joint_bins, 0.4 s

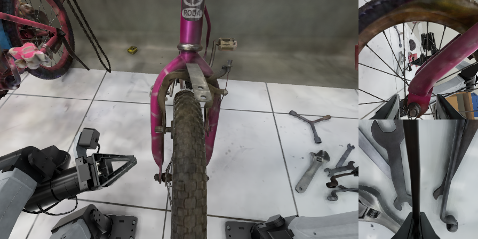R joints -59 113 87 -68 0 20, 179 -533 70, -3 7 -100, -98 -19 2, 6. L joints 28 56 31 -91 83 38, 149 121 212, 43 -90 -10, -13 -17 98, 35. Camera 57 -5 564, 50 4 -86, 4 -100 -2

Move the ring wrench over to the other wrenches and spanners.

127 127 126 129 128 128 0 128 128 128 128 128 128 93
